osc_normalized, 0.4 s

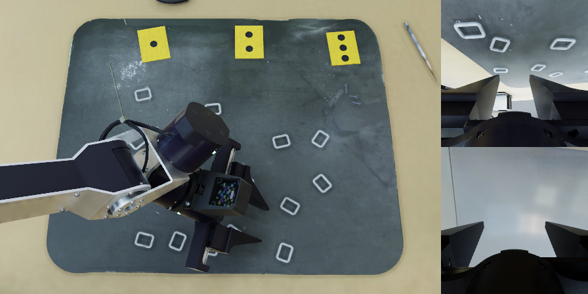R 233 -359 174, 98 -19 2, 19 97 -12, 88. L 131 -49 40, -17 -70 -70, 96 -26 3, 41. Camera -7 -5 706, 35 0 -94, -1 -100 -1

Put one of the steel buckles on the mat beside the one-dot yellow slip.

[0.000, 0.000, 0.000, 0.000, 0.000, 0.000, -1.00, -0.064, -0.043, -0.052, 0.011, 0.027, -0.070, 0.07]
